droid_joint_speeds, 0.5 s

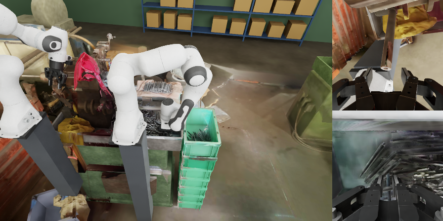R joints -82 73 14 -121 -153 166 -149, 202 -497 68, 11 5 -99, 0 100 5, 17. L joints 9 -39 -56 -166 -30 111 -50, 166 173 480, -31 27 -91, -20 -96 -21, 50. Camera -751 -565 1117, 75 5 -65, 7 -100 1

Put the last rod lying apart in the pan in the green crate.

[0.00, 0.08, 0.00, 0.07, 0.00, -0.01, -0.01, 0.80, 0.00, 0.00, 0.00, 0.00, 0.00, 0.00, 0.00, 0.41]
